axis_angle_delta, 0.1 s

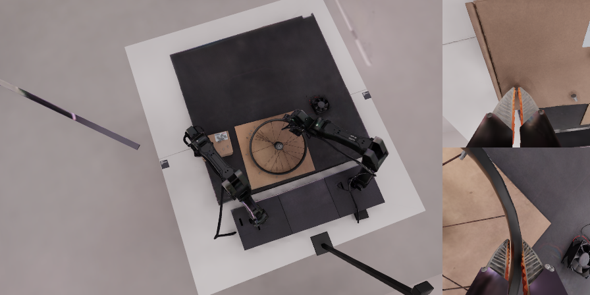R 412 -66 105, 40 1 -92, 60 -75 26, 14. L 419 435 100, -1 -2 -100, -21 -98 3, 5. Camera 196 416 1303, 18 -6 -98, -33 -94 0

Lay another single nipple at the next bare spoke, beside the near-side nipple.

right position: 0.1 0.2 0.1; rotation: 0.91 0.06 0.40 0.4; gripper: 0.9
left position: -1.0 -1.3 4.1; rotation: 0.58 -0.82 0.04 4.3; gripper: 0.0
